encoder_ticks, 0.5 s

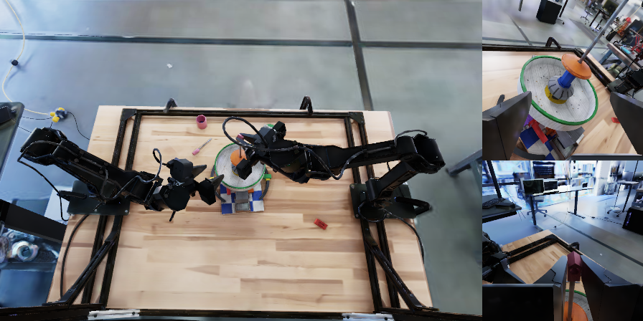R joints 5 89 74 -4 42 13, 78 5 328, 61 75 -25, 77 -64 -1, 12. L joints -18 77 45 -3 -54 -58, 21 93 216, 61 -71 -35, -56 -70 45, 79. Camera -314 6 1024, 42 0 -91, 1 -100 1
2109,3062,2887,2008,2529,2200,12,1842,2921,2557,2017,1435,1387,79

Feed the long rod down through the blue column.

2107,3065,2866,2030,2527,2199,0,1842,2921,2557,2017,1435,1387,80
